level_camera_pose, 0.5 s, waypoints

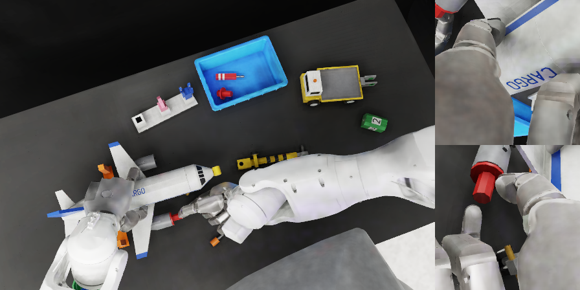R -75 945 37, -88 27 -40, -25 -96 -12, 26, tips -41 -82 195, -38 -113 194, -19 -80 96, 0 -82 92, 20 -87 81. L -175 906 74, 13 99 4, -30 0 95, 53, tips -48 71 199, -48 136 200, -17 78 100, 1 80 93, 21 83 84. Camera 998, 0 98 20, 100 0 0
R481736259412527460475404488026t500500500i500500500m500500500r500500500l500500500 L456727269513599504470500595053t500500500i500500500m500500500r500500500l500500500

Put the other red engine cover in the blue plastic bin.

R478738258412527460475404488029t500499500i500501500 L456727269513599504470500595010
